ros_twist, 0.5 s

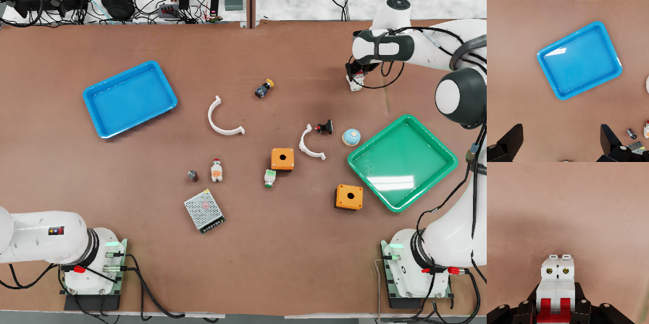R 669 -422 40, 0 0 -100, 23 -97 0, 38. L 527 517 503, -3 5 -100, 6 -100 -5, 89. Camera -76 2 1064, 35 3 -94, 1 -100 -3

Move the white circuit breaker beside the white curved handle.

right_twist: {linear: {x: -0.008, y: 0.012, z: 0.061}, angular: {x: 0.00, y: 0.00, z: 0.00}}
right_gripper: {position: 0.000}
left_twist: {linear: {x: -0.053, y: -0.060, z: -0.001}, angular: {x: 0.00, y: -0.01, z: -0.11}}
left_gripper: {position: 0.076}
